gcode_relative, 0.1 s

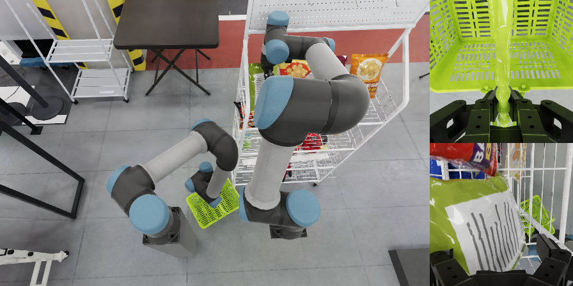R 581 -212 1063, -7 0 -100, -100 0 7, 77. L 261 28 330, -38 -18 -91, 44 -90 -1, 7. Camera -175 42 1868, 48 -2 -88, -4 -100 0

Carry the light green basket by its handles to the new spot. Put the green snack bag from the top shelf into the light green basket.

T1 G91 G1 X0.0 Y0.0 Z0.0 A0.0 B0.0 C0.0 S42.1
T2 G91 G1 X0.0 Y0.0 Z0.0 A0.0 B0.0 C0.0 S0.0
